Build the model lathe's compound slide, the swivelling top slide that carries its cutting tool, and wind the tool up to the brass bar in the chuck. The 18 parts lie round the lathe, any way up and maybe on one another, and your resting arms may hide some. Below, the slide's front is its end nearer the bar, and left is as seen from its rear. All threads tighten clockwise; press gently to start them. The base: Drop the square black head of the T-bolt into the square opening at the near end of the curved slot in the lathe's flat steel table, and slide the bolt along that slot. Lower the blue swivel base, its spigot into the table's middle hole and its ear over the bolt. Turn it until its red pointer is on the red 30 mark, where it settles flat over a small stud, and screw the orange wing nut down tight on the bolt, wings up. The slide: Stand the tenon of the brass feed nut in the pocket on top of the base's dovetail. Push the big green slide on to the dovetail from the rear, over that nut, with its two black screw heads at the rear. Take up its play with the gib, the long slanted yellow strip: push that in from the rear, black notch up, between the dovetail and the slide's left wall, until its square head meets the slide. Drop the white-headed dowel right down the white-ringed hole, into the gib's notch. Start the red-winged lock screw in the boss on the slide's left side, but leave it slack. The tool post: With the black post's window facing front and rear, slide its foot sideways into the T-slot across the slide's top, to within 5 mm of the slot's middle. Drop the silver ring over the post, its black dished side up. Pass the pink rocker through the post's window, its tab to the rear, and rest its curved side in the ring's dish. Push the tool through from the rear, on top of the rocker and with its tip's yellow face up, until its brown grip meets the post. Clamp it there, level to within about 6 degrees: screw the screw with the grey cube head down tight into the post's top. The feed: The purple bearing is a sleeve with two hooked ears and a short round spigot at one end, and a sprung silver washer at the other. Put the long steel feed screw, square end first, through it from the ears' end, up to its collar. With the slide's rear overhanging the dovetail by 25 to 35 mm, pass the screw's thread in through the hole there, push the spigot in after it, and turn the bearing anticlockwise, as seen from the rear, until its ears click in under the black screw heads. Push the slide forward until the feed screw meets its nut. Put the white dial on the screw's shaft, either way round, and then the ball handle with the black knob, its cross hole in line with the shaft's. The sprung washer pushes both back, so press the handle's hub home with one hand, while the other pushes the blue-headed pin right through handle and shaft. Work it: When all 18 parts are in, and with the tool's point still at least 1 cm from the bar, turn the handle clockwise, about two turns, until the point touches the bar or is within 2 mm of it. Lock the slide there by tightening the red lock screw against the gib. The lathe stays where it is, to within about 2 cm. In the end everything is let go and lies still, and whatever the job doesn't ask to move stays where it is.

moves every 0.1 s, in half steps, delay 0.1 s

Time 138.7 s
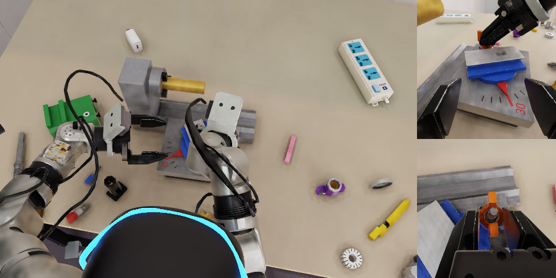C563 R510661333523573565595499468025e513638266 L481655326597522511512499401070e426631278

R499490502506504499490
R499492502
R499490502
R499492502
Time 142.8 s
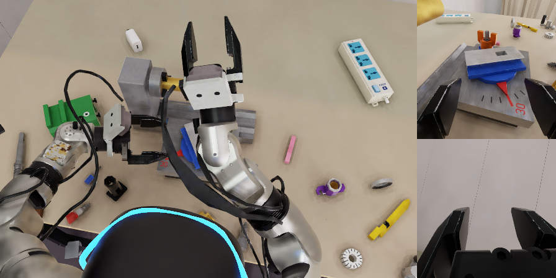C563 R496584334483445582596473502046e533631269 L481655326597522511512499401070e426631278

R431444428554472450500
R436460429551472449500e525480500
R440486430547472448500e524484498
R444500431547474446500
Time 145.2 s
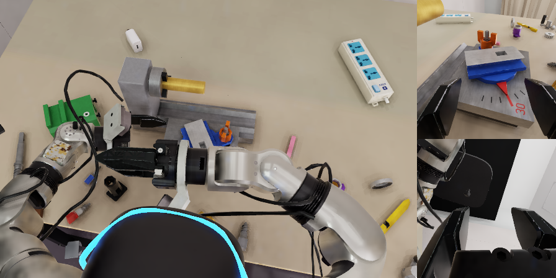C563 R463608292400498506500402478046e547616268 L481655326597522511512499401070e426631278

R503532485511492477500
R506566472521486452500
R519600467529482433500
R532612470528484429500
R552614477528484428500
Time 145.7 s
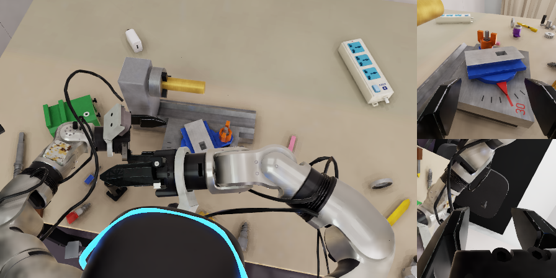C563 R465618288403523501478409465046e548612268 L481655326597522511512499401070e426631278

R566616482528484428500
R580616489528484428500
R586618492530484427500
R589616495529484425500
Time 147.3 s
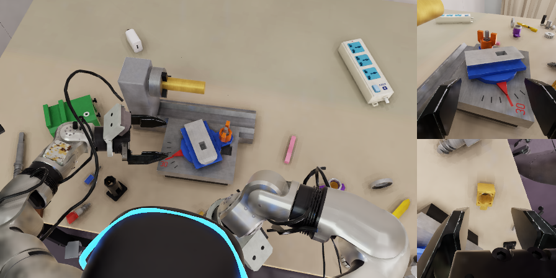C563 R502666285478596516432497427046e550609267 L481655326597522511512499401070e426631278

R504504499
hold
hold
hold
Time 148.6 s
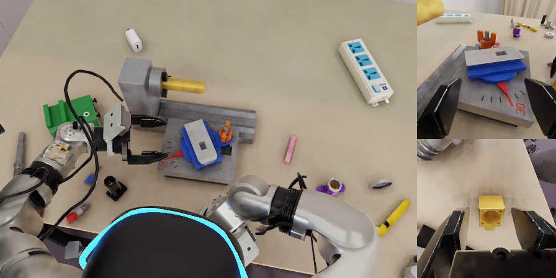C563 R500678288483597516425498434046e545617269 L481655326597522511512499401070e426631278

R499500502500500500460
R498500500500500500460
R498500500500500500467
R498500500500500500476
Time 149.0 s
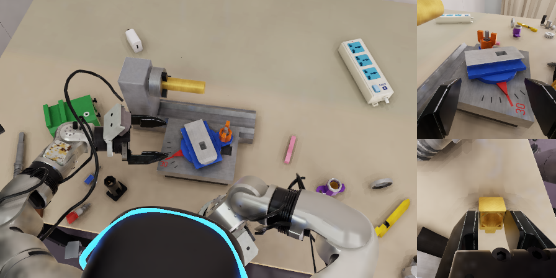C563 R500679288483597517425498434025e544617269 L481655326597522511512499401070e426631278

R498500500500498500476
R498500500500500500476
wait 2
R500482500
R500464500
R498454499
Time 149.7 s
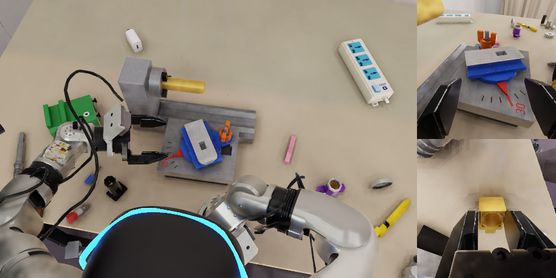C563 R500677289485597517425500434025e544616270 L481655326597522511512499401070e426631278

R495452497
R495468497
R498482499
R498492499
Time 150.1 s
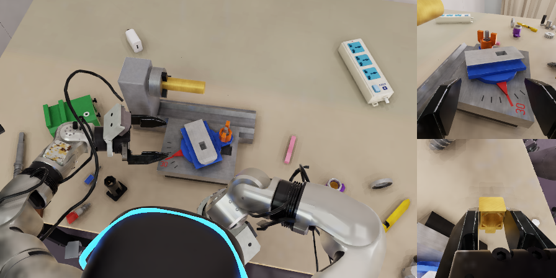C563 R500672288484597517425499434025e545612270 L481655326597522511512499401070e426631278

R498492500
R498492500
R499492502
R499494502
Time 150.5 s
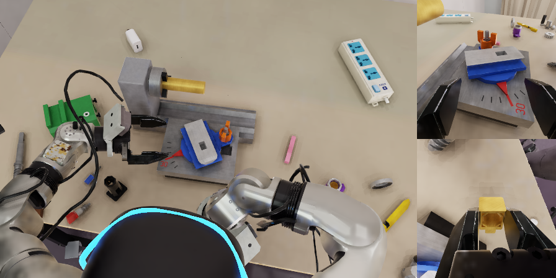C563 R500672288484597517425499434025e545612270 L481655326597522511512499401070e426631278

hold
hold
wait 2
R498486507488506519490
R495472514479514540490
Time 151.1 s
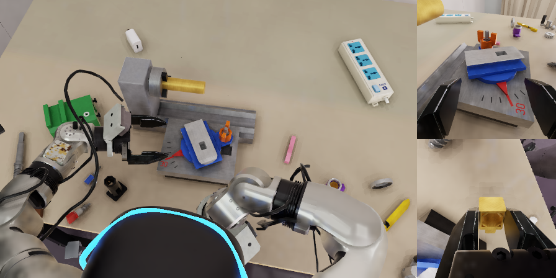C563 R499671288482597516425497434025e545612270 L481655326597522511512499401070e426631278

R497460521472522554490
R495456522469524559490
R493454522465524562490
R493454524466526564490
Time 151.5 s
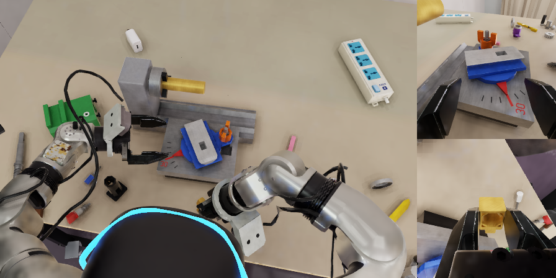C563 R498664291454589503424463447025e550612266 L481655326597522511512499401070e426631278

R496456526466528564490
R496456526465528562490
R496460526465530562490
R496464526463530562490
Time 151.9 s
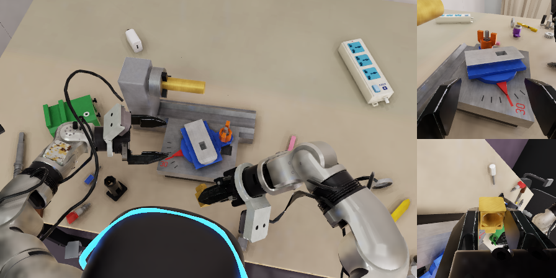C563 R497657295425566497437428471025e551615264 L481655326597522511512499401070e426631278

R498468525463532560490
R498468525463532558490
R498470527461534559490
R496468526459536561490
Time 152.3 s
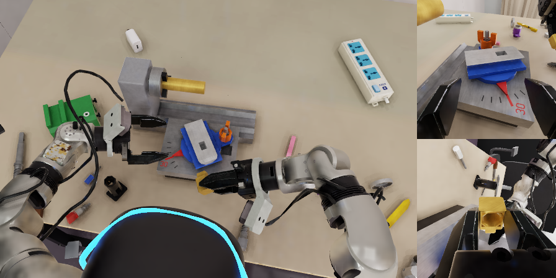C563 R496652299407537502463407499025e550620264 L481655326597522511512499401070e426631278

R496472528459538559490
R499470529459538559490
R497470530458538557490
R499470531458540555490
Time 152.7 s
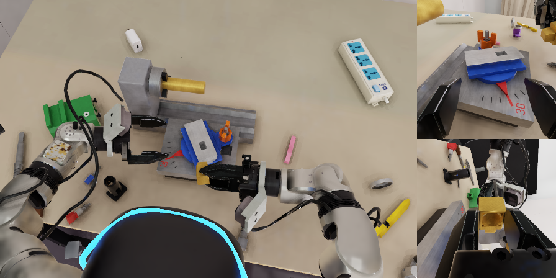C563 R495648304402507519498404527025e549627262 L481655326597522511512499401070e426631278

R499472531455542554490
R497470532455542552490
R497474532452542548490
R497476532450542547490
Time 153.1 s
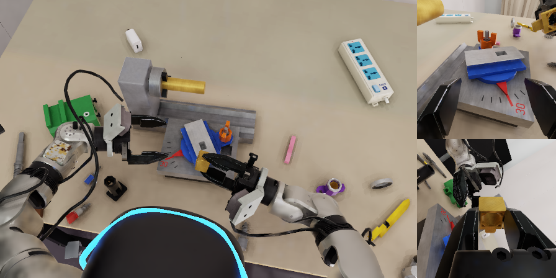C563 R496644309411487544535418545025e551632256 L481655326597522511512499401070e426631278

R497482530447542544490
R494488528444542542490
R494498528441542539490
R494506528440540535490
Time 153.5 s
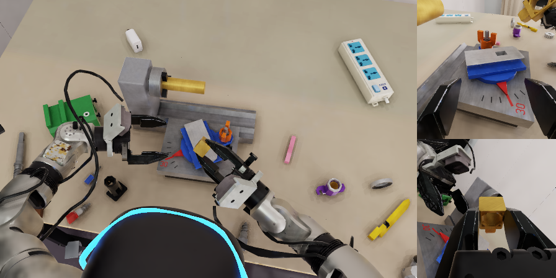C563 R496640315430484570565446553025e554633251 L481655326597522511512499401070e426631278

R498508517460526522490
R497504505480512511490
R495498497495502505490
R495496495
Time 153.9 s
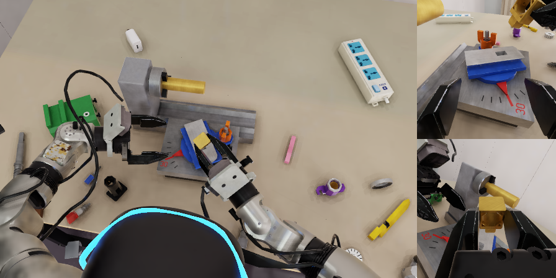C563 R496642319444494582579465551025e554633251 L481655326597522511512499401070e426631278

R495494495
R495494495
R497496497
hold
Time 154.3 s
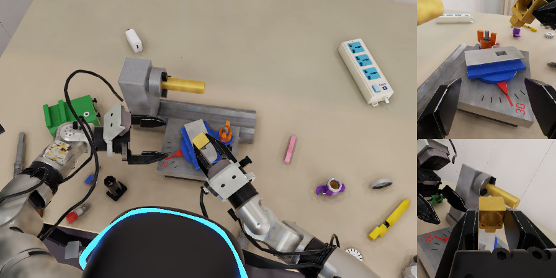C563 R496641318443493582579466551025e554633251 L481655326597522511512499401070e426631278

hold
R498506511479512507490
R499512523459526516490
R499522529439534521490
R501526531435536520490
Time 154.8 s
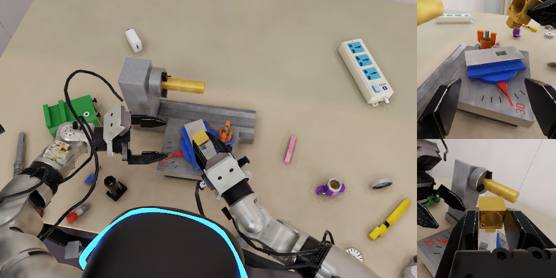C563 R495642321454505589587482546025e553633253 L481655326597522511512499401070e426631278

R502538524446528515490
R502548516459520510490
R505536511478512503490
R508518506492506500490
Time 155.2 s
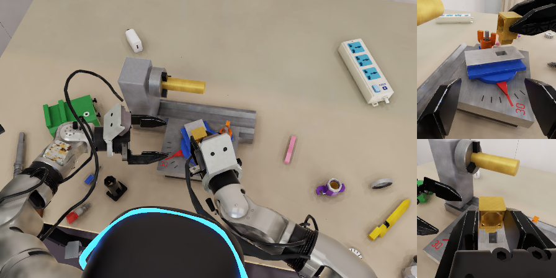C563 R495648324464524590593500537025e549634257 L481655326597522511512499401070e426631278

R505504503
hold
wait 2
R503506503
R505510503504498499490
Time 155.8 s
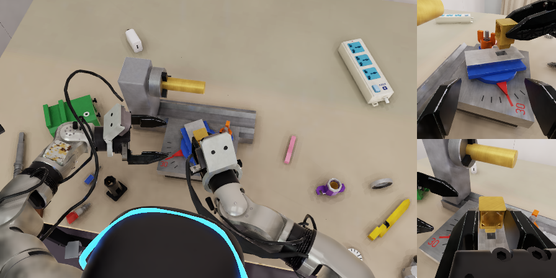C563 R496649325466527590594501535025e549634257 L481655326597522511512499401070e426631278

R507514502
R504514499506496499490
R502510500
R500506498
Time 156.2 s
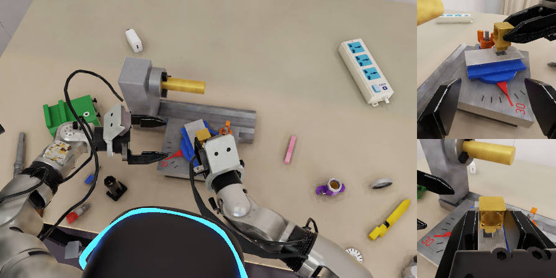C563 R497651325465524591593501536025e549635256 L481655326597522511512499401070e426631278

hold
R498504499
R498504499
R500504498
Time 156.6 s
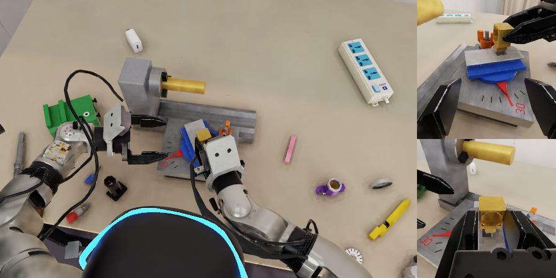C563 R497651325465524591593500536025e549635256 L481655326597522511512499401070e426631278

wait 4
R500502498498500500490
R498504499
R498506499
R498508499
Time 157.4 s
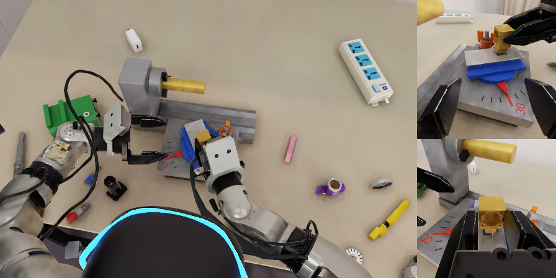C563 R497652325465524590593500536025e549635256 L481655326597522511512499401070e426631278

R500514500
R500514500
R500512502
R500508502
